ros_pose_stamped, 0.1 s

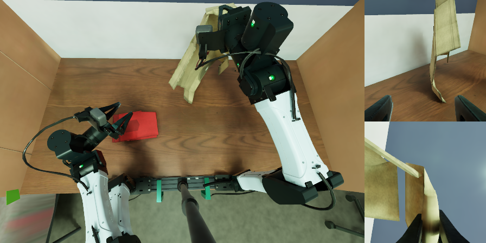R 472 -105 506, 98 15 -9, 6 22 97, 12. L 269 215 310, 75 -66 -3, -66 -75 1, 55. Camera 65 30 785, 32 -4 -95, -3 -100 4
right_pose: {position: {x: 0.4720, y: -0.1048, z: 0.5061}, orientation: {x: 0.420, y: 0.609, z: 0.461, w: 0.491}}
right_gripper: {position: 0.0121}
left_pose: {position: {x: 0.2691, y: 0.2147, z: 0.3097}, orientation: {x: 0.673, y: -0.251, z: 0.650, w: 0.247}}
left_gripper: {position: 0.0546}

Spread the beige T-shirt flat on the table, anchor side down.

right_pose: {position: {x: 0.4720, y: -0.1048, z: 0.5063}, orientation: {x: 0.420, y: 0.608, z: 0.461, w: 0.491}}
right_gripper: {position: 0.0000}
left_pose: {position: {x: 0.2690, y: 0.2146, z: 0.3097}, orientation: {x: 0.673, y: -0.251, z: 0.650, w: 0.248}}
left_gripper: {position: 0.0549}
